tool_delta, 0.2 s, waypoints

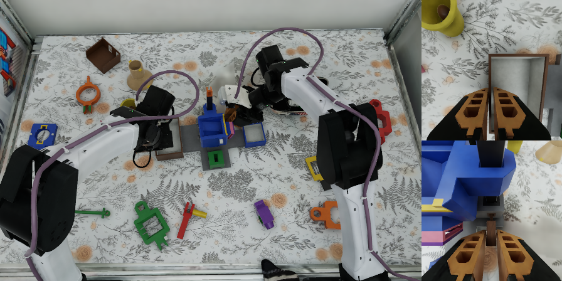R 46 811 442, -69 72 -10, -14 0 99, 14. L -157 818 375, -5 95 32, 99 0 14, 3. Camera 845, -1 91 42, 100 1 0

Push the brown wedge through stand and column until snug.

R503499502501501499505 L499500500500500500497
